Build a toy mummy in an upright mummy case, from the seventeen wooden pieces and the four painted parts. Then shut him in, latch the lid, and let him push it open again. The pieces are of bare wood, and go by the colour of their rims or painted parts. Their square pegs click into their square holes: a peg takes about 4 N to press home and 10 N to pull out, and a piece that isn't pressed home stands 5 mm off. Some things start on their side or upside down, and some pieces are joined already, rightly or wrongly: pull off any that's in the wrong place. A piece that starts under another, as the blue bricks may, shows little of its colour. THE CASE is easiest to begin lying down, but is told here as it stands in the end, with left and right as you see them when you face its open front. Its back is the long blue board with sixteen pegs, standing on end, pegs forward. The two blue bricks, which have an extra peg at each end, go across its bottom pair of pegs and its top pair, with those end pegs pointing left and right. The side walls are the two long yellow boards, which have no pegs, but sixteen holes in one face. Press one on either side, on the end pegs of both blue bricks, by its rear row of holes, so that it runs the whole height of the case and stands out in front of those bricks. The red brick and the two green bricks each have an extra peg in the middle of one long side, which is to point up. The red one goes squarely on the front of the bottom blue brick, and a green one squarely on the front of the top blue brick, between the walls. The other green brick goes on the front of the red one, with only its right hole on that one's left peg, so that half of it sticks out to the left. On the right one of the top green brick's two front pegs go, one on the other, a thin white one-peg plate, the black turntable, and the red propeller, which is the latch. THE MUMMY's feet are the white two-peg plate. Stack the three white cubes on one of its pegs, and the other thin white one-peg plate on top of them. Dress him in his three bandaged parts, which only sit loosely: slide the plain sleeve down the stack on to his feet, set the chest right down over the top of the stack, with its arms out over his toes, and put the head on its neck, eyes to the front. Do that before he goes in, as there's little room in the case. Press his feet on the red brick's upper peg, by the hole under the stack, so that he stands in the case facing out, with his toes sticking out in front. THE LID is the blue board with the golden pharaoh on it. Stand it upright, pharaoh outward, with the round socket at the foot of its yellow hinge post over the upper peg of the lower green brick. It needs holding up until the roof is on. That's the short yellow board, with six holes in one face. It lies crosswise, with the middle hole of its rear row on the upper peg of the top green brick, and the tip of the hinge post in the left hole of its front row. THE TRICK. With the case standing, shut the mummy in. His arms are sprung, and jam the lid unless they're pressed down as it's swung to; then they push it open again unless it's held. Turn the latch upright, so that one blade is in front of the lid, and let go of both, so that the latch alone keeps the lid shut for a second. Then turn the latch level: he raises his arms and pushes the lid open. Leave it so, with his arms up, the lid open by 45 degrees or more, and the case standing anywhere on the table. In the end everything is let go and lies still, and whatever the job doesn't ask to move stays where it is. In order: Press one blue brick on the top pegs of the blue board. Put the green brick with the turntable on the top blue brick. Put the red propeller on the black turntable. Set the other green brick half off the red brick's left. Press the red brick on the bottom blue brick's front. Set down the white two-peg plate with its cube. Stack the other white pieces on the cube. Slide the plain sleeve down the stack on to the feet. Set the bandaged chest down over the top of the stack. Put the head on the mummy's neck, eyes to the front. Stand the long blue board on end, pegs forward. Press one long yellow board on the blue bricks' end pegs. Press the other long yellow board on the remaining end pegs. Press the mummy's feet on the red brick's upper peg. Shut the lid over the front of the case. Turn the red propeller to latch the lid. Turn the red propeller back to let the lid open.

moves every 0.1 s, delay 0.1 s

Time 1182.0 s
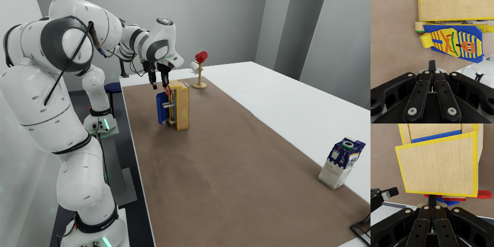C532 R472601500491590542517543411000e421527369 L456617531527577442526436427000e326534540

hold
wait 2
R500483499
R500467499
R514452487
R529443472
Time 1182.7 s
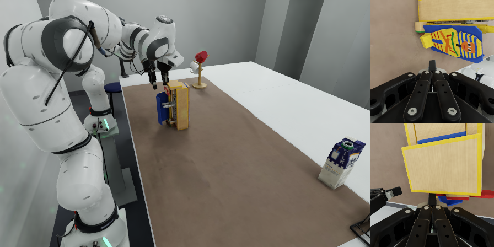C532 R472597501492590543517543411000e421527369 L456617531527577442526436427000e326534540

R550452454
R562465444
R566476439
R565482439
R562482440501497501500
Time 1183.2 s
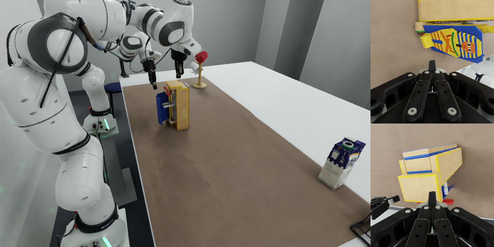C532 R493584486493591541514542410000e422526366 L456617531527577442526436427000e326534540

R561481442501497501500
R549482453501496501500
R538485465501496501500
R520490481501495501500
R508493492501495501500
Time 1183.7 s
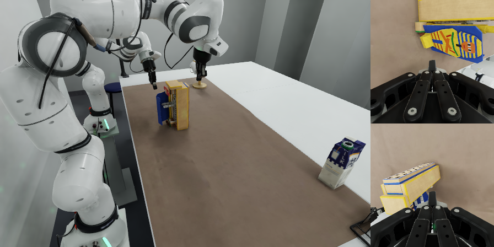C532 R516580465494591541513542410000e425526365 L456617531527577442526436427000e326534540

R500495497501495501500
R498494498501495501500
R497494498501495501500
R498494498501495500500
R499495498501497500500
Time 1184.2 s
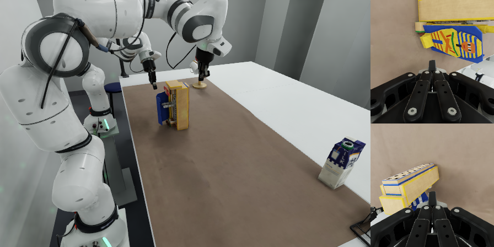C532 R516579465493591541515542410000e427526365 L456617531527577442526436427000e326534540

R500496498
R500498499
hold
hold
R498500502
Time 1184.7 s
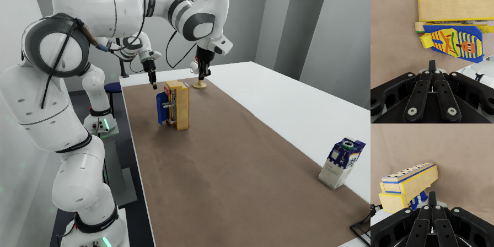C532 R517578464493591541517542411000e427526365 L456617531527577442526436427000e326534540

R498500502
R498500502
R499500502
hold
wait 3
R509496492500500500540 L501492504500500500540
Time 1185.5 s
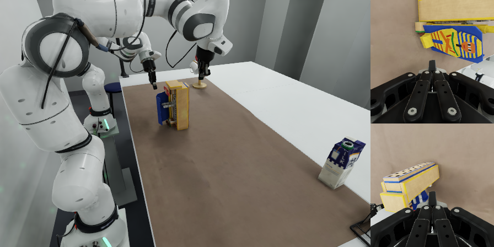C532 R516578465492590542517543411000e427526365 L456617531527577442526436427000e326534540

R519492483500500500540 L502484508500500500540
R526489478500500500540 L503471515500500500540
R529487476500499500540 L503459521500500500540
R521491484499499500540 L501460521500501501540
R512495492499499500540 L498466519501501502540
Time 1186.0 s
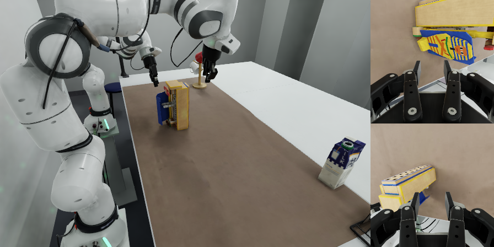C532 R524575458492590543516544412054e429526364 L458609535531575441524434429052e326534540

R505498498498499500533 L495479514502501503535
R502499499498500500520 L493489509502501504522
R501499498498500500507 L492495506503501504510
R501499498 L492497506503501504500
R502500498 L492497506503501504500
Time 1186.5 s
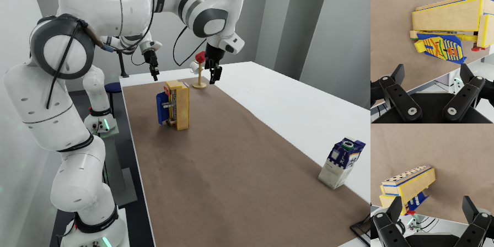C532 R524575458491590543517544412087e431526364 L459604537531575441524434429087e326534540

R502500498 L492497506502501504500
R502501498 L494497505502501503500
R502501499 L496498504
L498499502
hold
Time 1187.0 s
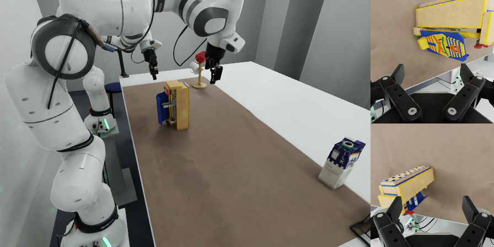C532 R525575457491590542517543411086e431526364 L457603538528577443525436427087e326534540

hold
hold
hold
hold
hold
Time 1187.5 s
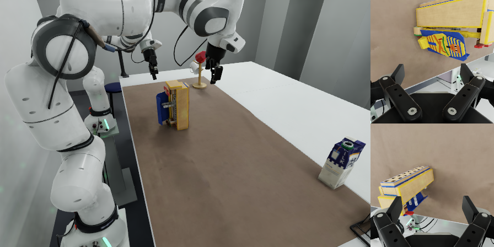C532 R525575457491591542516542411086e432526364 L457603538528577443525437427087e326534540

hold
hold
hold
hold
hold
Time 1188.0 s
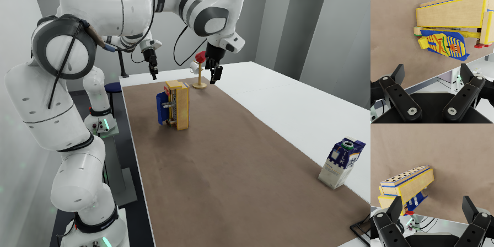C532 R525575458491591542516542411086e432526364 L457603538528577443525437427087e326534540

hold
hold
hold
hold
hold
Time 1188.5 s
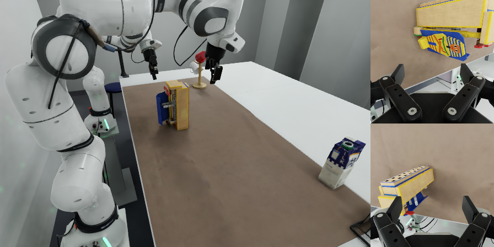C532 R525575458491591542516542411086e432526364 L457603538528577443525437427087e326534540

hold
hold
hold
hold
hold
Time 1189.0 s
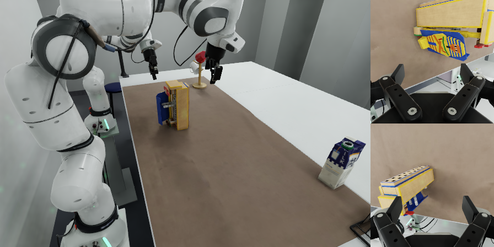C532 R525575458491591542516542411086e432526364 L457603538528577443525437427087e326534540

done
